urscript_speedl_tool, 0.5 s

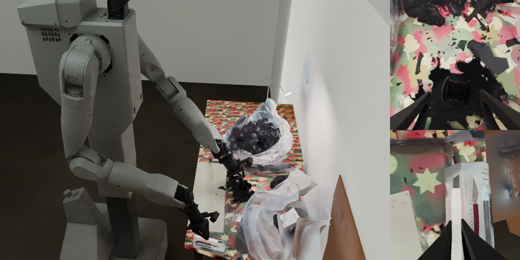R 50 1358 1169, 47 84 -27, -37 -10 -93, 13. L 234 1321 1491, 56 83 -8, -15 1 -99, 67. Base. Camera 1382, 0 56 83, 100 0 0

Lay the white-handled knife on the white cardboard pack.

speedl(in_tool([0.000, 0.002, 0.000, 0.00, 0.00, 0.00]), a=5) # right
rq_move(255) # right
speedl(in_tool([-0.020, 0.001, 0.024, 0.00, -0.01, 0.00]), a=5) # left
rq_move(61) # left
set_base([0.000, 0.000, 0.000])
